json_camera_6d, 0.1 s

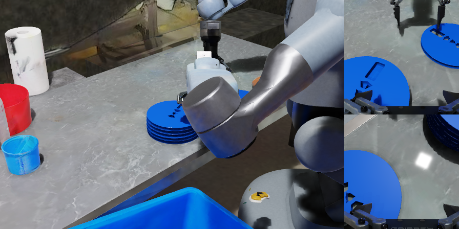R 137 -88 1559, 0 99 12, -100 0 -2, 103. L 91 -27 1347, 3 23 97, 100 2 -3, 103. Camera 742, 0 -87 -50
{"right": {"position": [0.137, -0.088, 1.559], "rotation": [0.021, 0.116, -0.993, -1.000, 0.003, -0.021], "gripper": 0.103}, "left": {"position": [0.091, -0.027, 1.347], "rotation": [0.029, -0.973, 0.230, 0.999, 0.022, -0.033], "gripper": 0.103}}

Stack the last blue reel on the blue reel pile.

{"right": {"position": [0.151, -0.093, 1.572], "rotation": [0.053, 0.122, -0.991, -0.999, 0.021, -0.050], "gripper": 0.103}, "left": {"position": [0.110, -0.033, 1.361], "rotation": [0.046, -0.974, 0.221, 0.998, 0.035, -0.053], "gripper": 0.103}}
